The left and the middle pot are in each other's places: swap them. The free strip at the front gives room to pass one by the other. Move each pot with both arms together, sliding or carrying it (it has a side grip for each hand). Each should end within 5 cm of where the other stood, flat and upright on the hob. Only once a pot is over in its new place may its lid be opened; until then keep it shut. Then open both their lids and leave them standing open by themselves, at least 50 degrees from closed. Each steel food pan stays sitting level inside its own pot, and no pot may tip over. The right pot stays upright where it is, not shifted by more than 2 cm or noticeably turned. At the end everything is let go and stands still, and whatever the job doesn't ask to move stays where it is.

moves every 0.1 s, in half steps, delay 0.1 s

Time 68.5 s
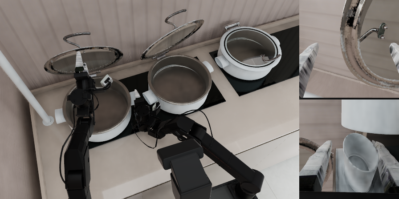C558 R482760416479513597504599487061 L435677402487470594496595530100

R490508491
R502502475 L502508480
R510496457 L505514460
R514486427 L511518430
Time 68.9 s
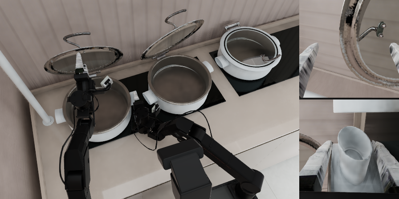C558 R482761412477514596504599487061 L435678401487470594496595530100

R517478411 L515516410
R518466407 L517512404
R520460414 L516508406
R514460444 L512502432
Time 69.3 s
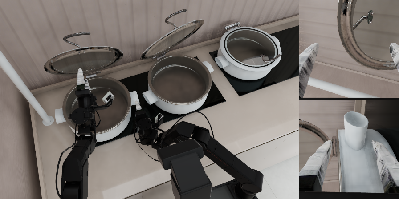C558 R485757396477514596505599487061 L437684386486471595496596529100

R509466467 L508496456
R506482487 L505494478
R505498497 L503496492
R504504499 L503498499
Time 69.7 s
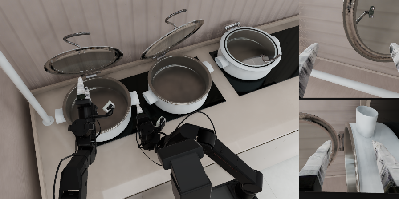C558 R486751390476513596503599487061 L438685379487470594496595530100

R504502501
R502502501
hold
hold
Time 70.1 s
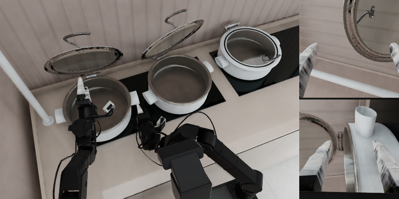C558 R486751390476514596504599487061 L438684379487470594496595530100

hold
hold
hold
hold
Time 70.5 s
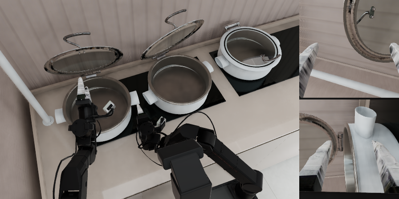C558 R486751390476514596504599487061 L438684379487470594496595530100

hold
hold
hold
hold
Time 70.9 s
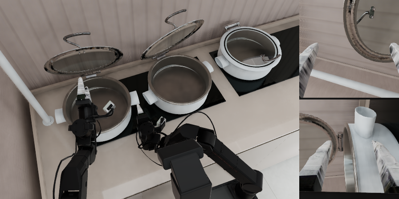C558 R486751390477514596504599487061 L438684379487470594496595530100

hold
hold
hold
hold
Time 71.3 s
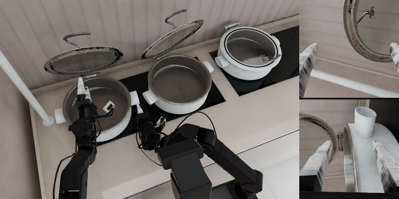C558 R486751390477514596504599487061 L438684379487470594496595530100

done
